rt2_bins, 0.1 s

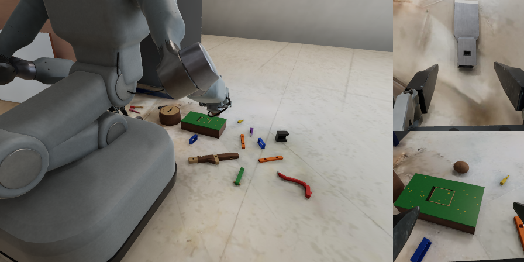R 298 -321 226, 78 24 -58, 30 -95 1, 101. L 156 128 110, 11 -51 -85, -93 -35 8, 63. Camera -670 -640 755, 76 33 -56, 40 -92 0

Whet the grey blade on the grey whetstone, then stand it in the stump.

0 128 128 128 128 128 128 0 128 123 122 124 124 127 96
